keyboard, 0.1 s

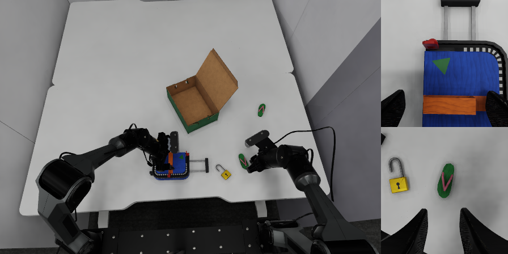R 228 803 265, -16 95 26, 86 0 51, 30. L -80 875 301, 41 91 2, 2 1 -100, 82. Camera 939, 0 90 44, 100 1 0

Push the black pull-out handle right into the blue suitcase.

L> a1 r14 x1
